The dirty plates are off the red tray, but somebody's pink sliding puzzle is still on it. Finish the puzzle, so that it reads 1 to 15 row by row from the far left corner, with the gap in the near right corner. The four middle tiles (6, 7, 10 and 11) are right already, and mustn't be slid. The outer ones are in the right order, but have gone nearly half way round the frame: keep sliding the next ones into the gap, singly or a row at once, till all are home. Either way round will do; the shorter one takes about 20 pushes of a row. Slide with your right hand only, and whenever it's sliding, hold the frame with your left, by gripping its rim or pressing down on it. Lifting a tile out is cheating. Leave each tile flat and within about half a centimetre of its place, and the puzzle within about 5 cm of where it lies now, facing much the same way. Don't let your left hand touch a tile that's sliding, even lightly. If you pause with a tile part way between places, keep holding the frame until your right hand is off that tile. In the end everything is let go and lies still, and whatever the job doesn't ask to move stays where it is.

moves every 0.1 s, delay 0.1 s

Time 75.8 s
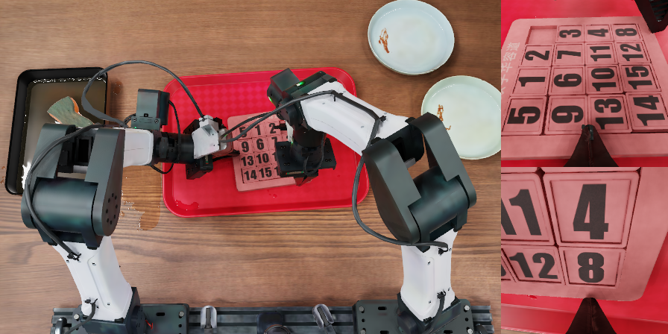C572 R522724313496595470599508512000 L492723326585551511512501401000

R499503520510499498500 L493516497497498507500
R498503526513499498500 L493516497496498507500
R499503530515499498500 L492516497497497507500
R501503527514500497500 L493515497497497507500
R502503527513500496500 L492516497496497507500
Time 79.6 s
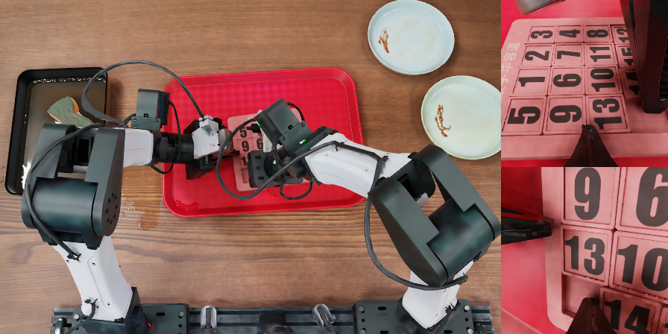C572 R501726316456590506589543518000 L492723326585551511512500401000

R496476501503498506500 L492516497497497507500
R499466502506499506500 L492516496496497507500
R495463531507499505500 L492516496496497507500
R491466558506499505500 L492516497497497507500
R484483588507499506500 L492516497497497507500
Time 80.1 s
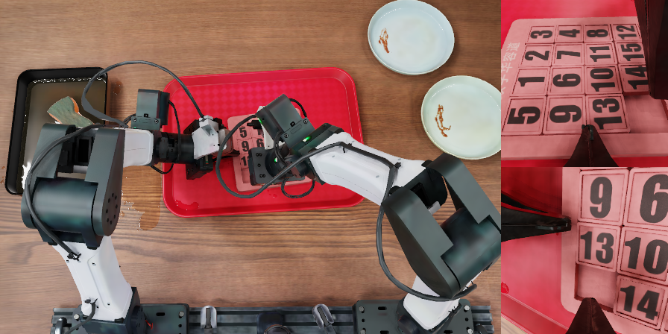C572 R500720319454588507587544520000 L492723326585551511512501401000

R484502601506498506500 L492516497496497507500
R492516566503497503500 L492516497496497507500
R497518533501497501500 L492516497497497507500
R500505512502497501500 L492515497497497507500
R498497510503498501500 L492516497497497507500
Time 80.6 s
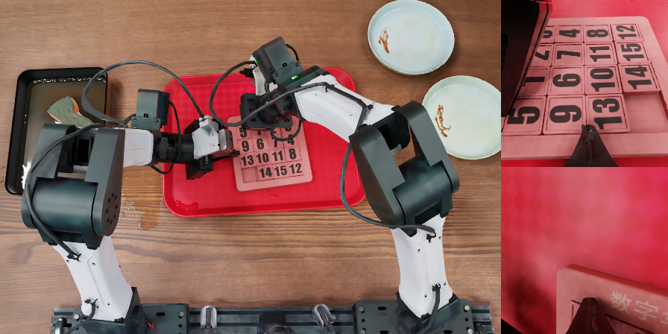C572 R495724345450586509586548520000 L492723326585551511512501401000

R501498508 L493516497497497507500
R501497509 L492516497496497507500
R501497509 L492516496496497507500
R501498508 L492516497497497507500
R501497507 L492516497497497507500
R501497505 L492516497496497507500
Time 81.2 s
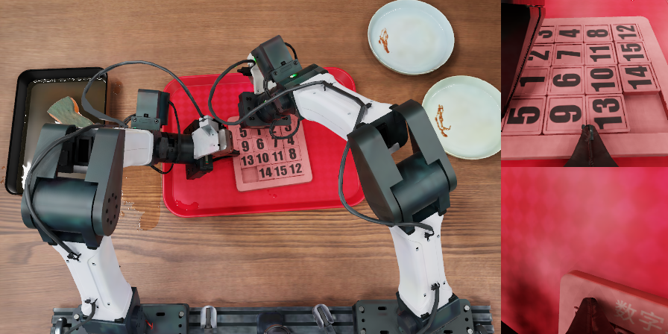C572 R494724345449586509585548522000 L492723326585551511512501401000

R501497504 L492516497496497507500
R501497503 L492515497497497507500
R501498503 L492516497497497507500
R501498503 L492516497497497507500
R501499502 L492516497496497507500
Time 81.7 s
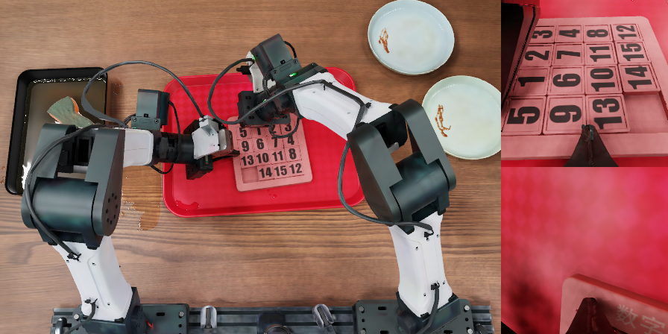C572 R494724346449585509585548523000 L492723326585551511512501401000

L492516497496497507500
L492516497497497507500
L492516497497497507500
R502510498498501499500 L492516497497497507500
R504521496496501497500 L492516497496497507500
R504521493494501498500 L492516497496497507500
R503518490493501498500 L492516497497497507500
R503512479488501499500 L492516497497497507500
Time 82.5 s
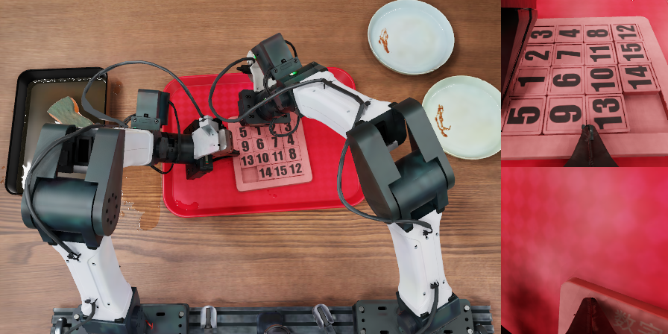C572 R494724347448585508584549522000 L492723326585551511512501401000

R504506469483500500500 L492516497497497507500
R504506462479501500500 L492516497496497507500
R504505460477501501500 L492516497496497507500
R502500482491501500500 L492516497497497507500
R499494504505501500500 L492515497497497507500
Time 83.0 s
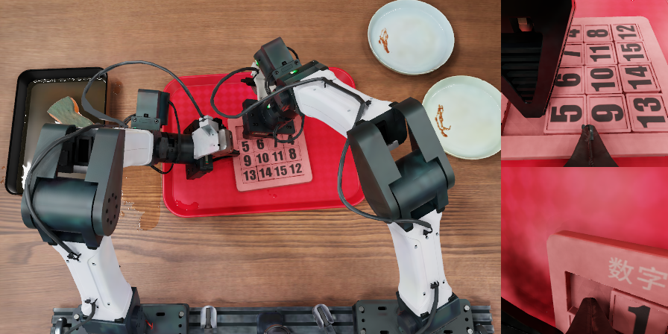C572 R496725338450587493586550513000 L492723326585551511512501401000

R498482505507500501500 L492516497497497507500
R499471502506500502500 L492516497497497507500
R524466502507502483500 L492516497496497507500
R549464505510503463500 L492516497496497507500
R572477517516503445500 L493516497497497507500
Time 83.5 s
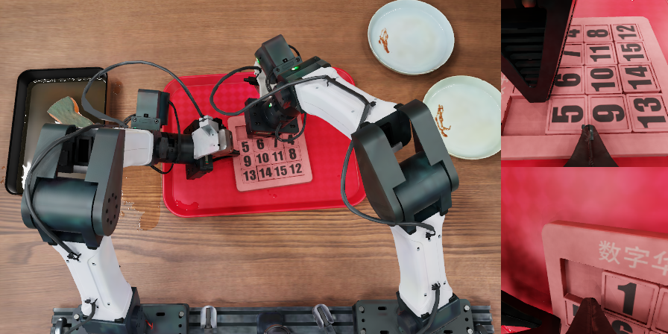C572 R501722337460591493591541512000 L492723326585551511512501401000

R585492526521502435500 L492516497497497507500
R563507520516500450500 L492516497496497507500
R537518513510499468500 L492516496496497507500
R517517505504499483500 L492516497497497507500
R507508500502500490500 L492516497497497507500
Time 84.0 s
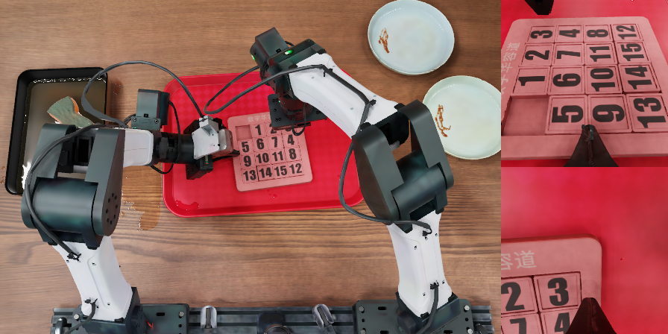C572 R524722343516599507598484512000 L492723326585551511512501401000

R501501499502500495500 L492516497496497507500
R498499499502500497500 L492516497496497507500
R497500498 L492515497497497507500
R496500497 L493516497497497507500
R497500497 L492516497497497507500
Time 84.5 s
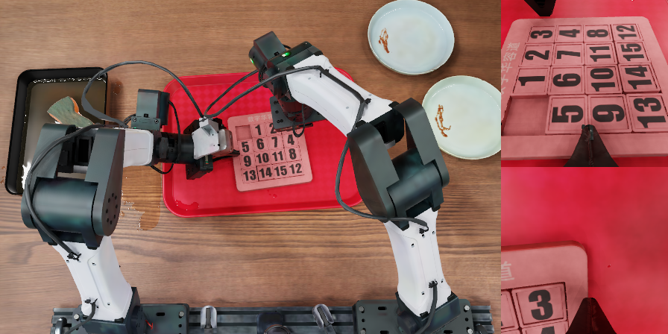C572 R525723344521597508597478513000 L492723326585551511512501401000

R499500498 L492516497496497507500
L492516497496497507500
L492516497497497507500
L492515497497497507500
L492516497497497507500
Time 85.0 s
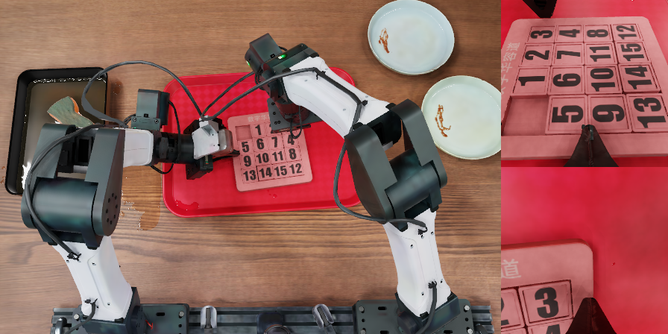C572 R525723344522597509597477512000 L492723326585551511512501401000

L492516497497497507500
R501512497497499499500 L492516497496497507500
R502523496495498497500 L492516497496497507500
R501523496495498498500 L492515497497497507500
R498518497496498500500 L492516497497497507500
R490513496496498506500 L492516497497497507500
R482508496495498511500 L492516497497497507500
R472509494494498518500 L492516497496497507500
R462509492492497524500 L492516497496497507500
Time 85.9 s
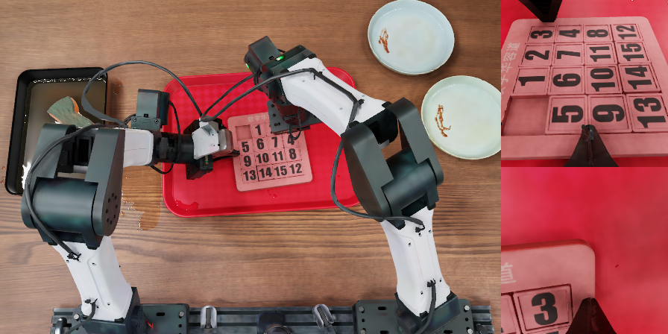C572 R524725343522597508597477513000 L492723326585551511512501401000

R456509490490497527500 L492516497497497507500
R456508486489497528500 L493516497497497507500
R484499493495497511500 L492516497497497507500
R508489500502498497500 L492516497496497507500
R506478499504498498500 L492516497496497507500
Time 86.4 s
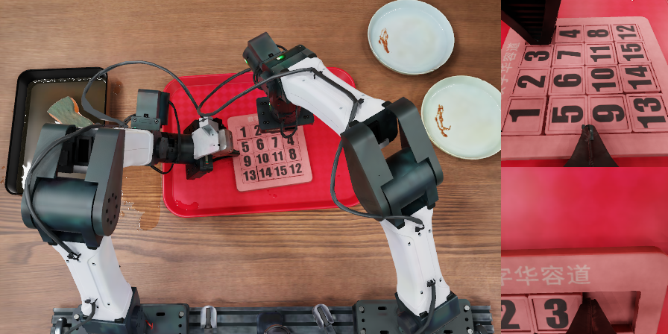C572 R515726343502600503599497513000 L492723326585551511512501401000

R503467499505498501500 L492516497497497507500
R505462473495498505500 L492516497497497507500
R510462448486498507500 L492516497496497507500
R513481423477499510500 L492516497496497507500
R513500412472500512500 L492516497497497507500
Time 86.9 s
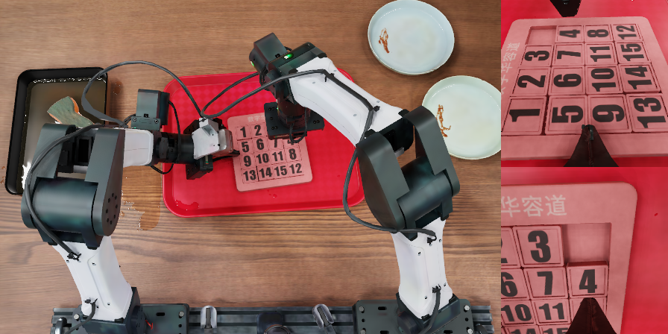C572 R520718332505600495599496513000 L492723326585551511512501401000

R507513436477500510500 L493516497497497507500
R499516467485500508500 L492516497497497507500
R494507490494499507500 L492516496496497507500
R497505494496499505500 L492516496496497507500
R498505495497499504500 L492516497497497507500
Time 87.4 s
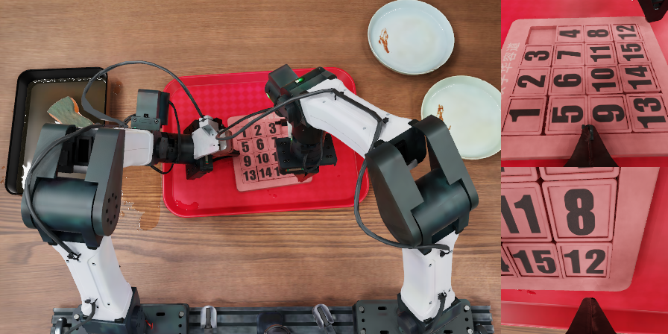C572 R523722314500596473599504512000 L492723326585551511512501401000

R499504496497499504500 L492516497497497507500
R499504495497499503500 L492516497496497507500
R500504495497499503500 L492516497496497507500
R500504496498499502500 L492516497497497507500
R500503498 L492516497497497507500
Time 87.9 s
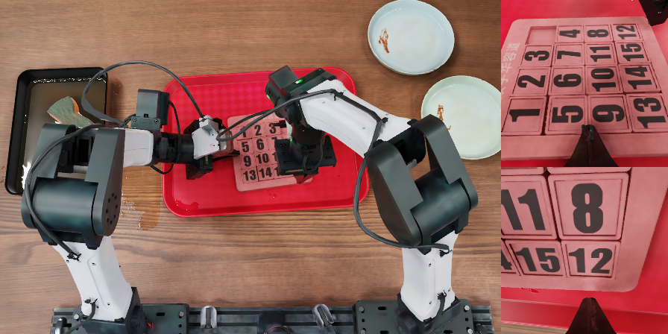C572 R523722313498596472599506513000 L492723326585551511512501401000

L492516497497497507500
L492516497496497507500
L492516497496497507500
L492516497497497507500
L492516497497497507500
R502508499498501499500 L492516497497497507500
R503516498496501498500 L492516497496497507500
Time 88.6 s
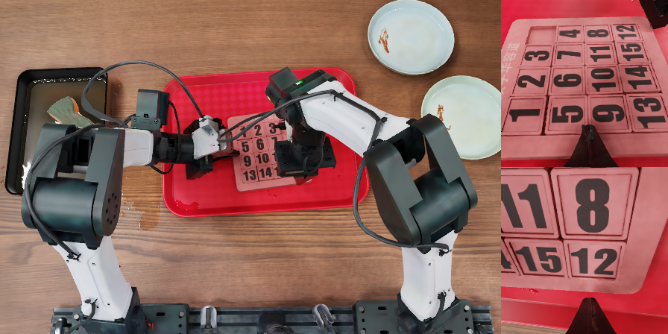C572 R522723313497596471599507513000 L492723326585551511512501401000

R503515500498500497500 L492516497496497507500
R502509503501500498500 L492516497497497507500
R500505512507499498500 L492516497497497507500
R499502520512499499500 L492516497497497507500
R498502527515499499500 L492516497496497507500
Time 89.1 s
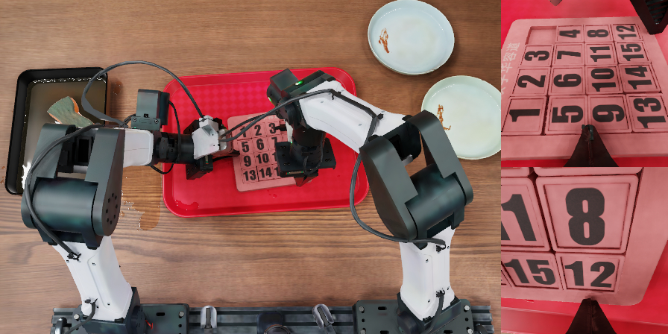C572 R522725313497595470599507512000 L492723326585551511512501401000

R499503531517499498500 L492516497496497507500
R502502528515500496500 L492516497497497507500
R504500523512500495500 L492516497497497507500
R503493505504500497500 L492516497497497507500
R502487492498501499500 L492516497496497507500
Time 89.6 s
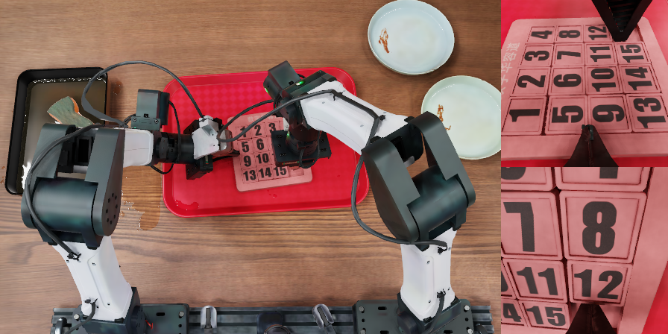C572 R520726322495599485599508515000 L492723326585551511512501401000

R503476493500501500500 L492516497496497507500
R502465496504501501500 L493516497497497507500
R504463506507501505500 L492516497497497507500
R506464513508501508500 L492516497496497507500
R512470517508501511500 L492516497496497507500
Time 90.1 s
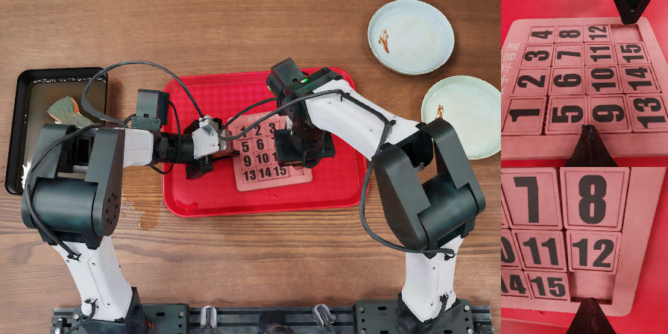C572 R522720321493599486599509514000 L492723326585551511512501401000

R514471518507500513500 L492515497497497507500
R511471517507499514500 L492516497497497507500
R507471517508498514500 L492516497497497507500
R501476511507497510500 L492516497496497507500
R497481505506497506500 L492516497496497507500
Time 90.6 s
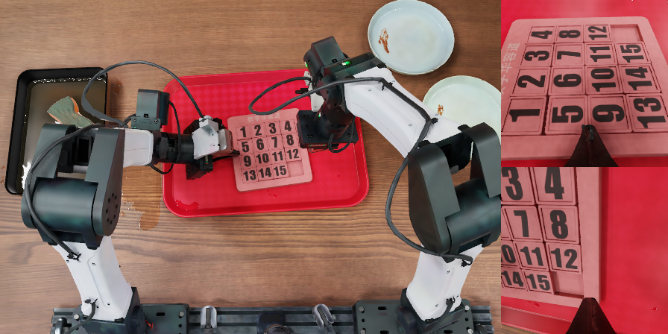C572 R529715328480598490597521511000 L492723326585551511512501401000

R495484502505498504500 L492515497497497507500
R496485502504499503500 L492516497497497507500
R496485502504499503500 L492516497497497507500
R497484502504499503500 L492516497496497507500
R497487502504499502500 L492516497496497507500
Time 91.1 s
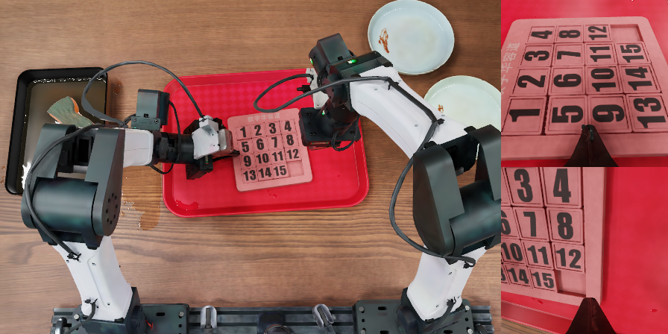C572 R528713328477597492596524513000 L492723326585551511512501401000

R498492501 L492516497497497507500
R499497500 L492516497497497507500
L492516497497497507500
L492516497496497507500
L492516497496497507500
L493516497497497507500
R505496499500500500540 L496505499497497507500
R510492497500500500540 L499494499496497507500
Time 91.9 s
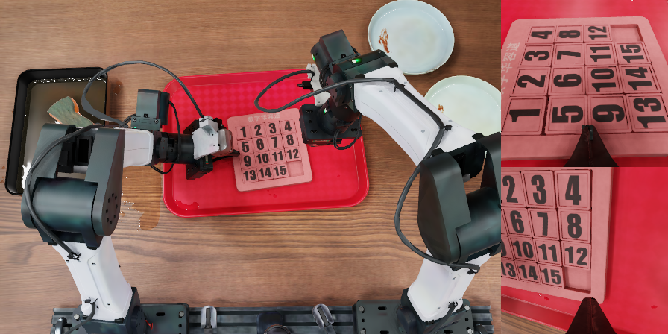C572 R528710329476597494596525514008 L492723326585551511512501401000

R516486495500500500540 L499489501497497507500
R521483493500500500540 L498483504500497506500
R525482491500500500540 L493475504503498504540
R526481490499500500526 L489466502504499503540
R527481489499499500511 L482453500507500500540
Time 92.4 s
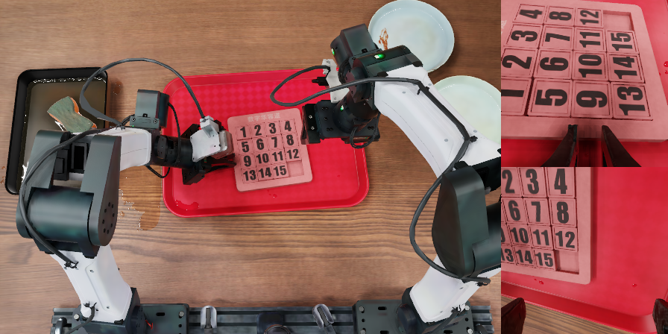C572 R535703327475597496596525513087 L490723322580559507516490402028

R526481490 L477441500511501497540
R525481491 L474435502514501496540
R523482492 L475433503516502495526
R519484495 L479437507518503495511
R516486497 L482441510519503495500
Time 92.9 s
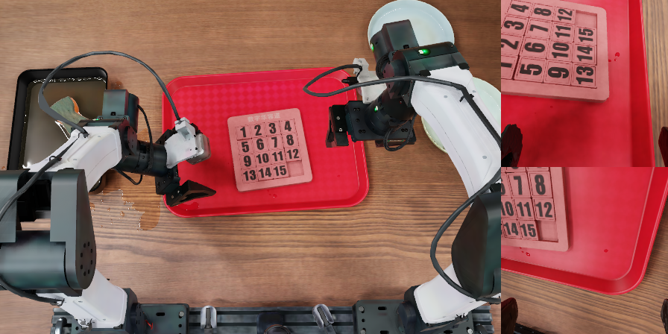C572 R545696323475597494596525513094 L479710313578562503518483403092

R509490500 L491454513518503495500
R504492503 L498464515517503494500
R500494504 L502470515514502494500
R500495504 L502471514512501494500
R500495504 L502471515512500494500
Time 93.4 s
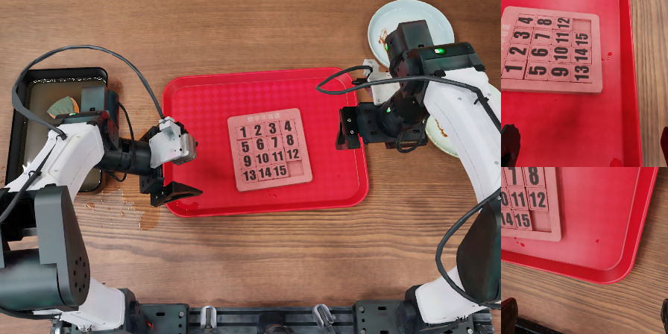C572 R548694321475597493596525514094 L475704312578562505515489402094

R500495504 L503472515511500494500
R500496504 L503475512509500495500
R500497503 L503483507506500496500
R500499501 L502492503503500497500
L501497501
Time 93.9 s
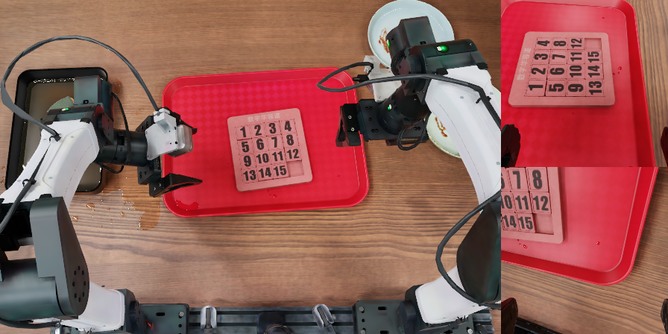C572 R548692322475597495596526515094 L476697316581558510514498401094

hold
hold
hold
hold
hold
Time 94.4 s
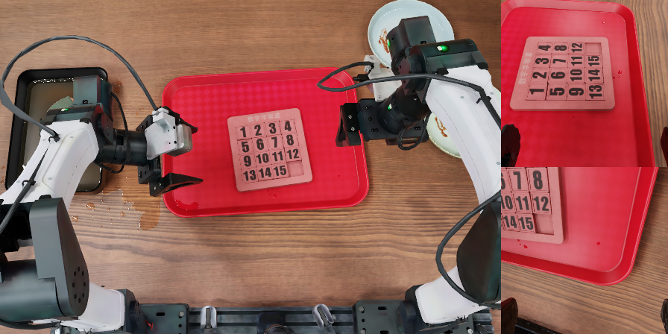C572 R548692322475597495596526514094 L476696316581557511514498401094

hold
hold
hold
hold
hold
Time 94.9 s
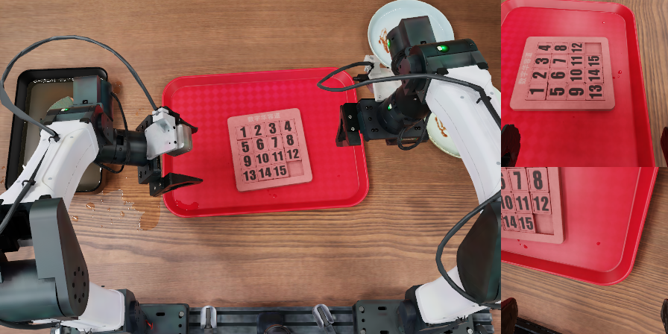C572 R548692322475597495596526514094 L476696316581557511514498401094

hold
hold
hold
hold
hold
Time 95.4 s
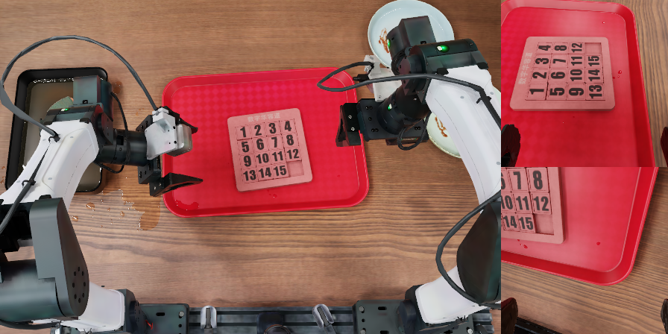C572 R548692322475597495596526514094 L476696316581557511514498401094

done
